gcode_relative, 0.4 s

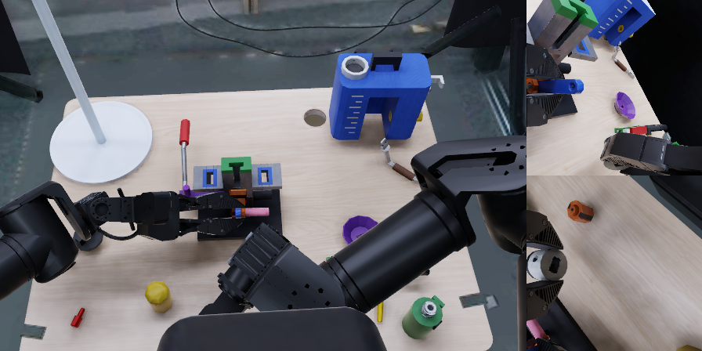R 359 -39 75, 33 -18 -93, 68 72 10, 38. L 473 25 68, 23 -86 -45, -87 2 -49, 16. Camera 19 0 906, 54 -3 -84, -5 -100 0

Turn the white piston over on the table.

T1 G91 G1 X17.4 Y-0.4 Z-36.8 A-5.6 B-3.4 C2.5 S0.0
T2 G91 G1 X0.0 Y0.0 Z0.0 A0.0 B0.0 C0.0 S0.0
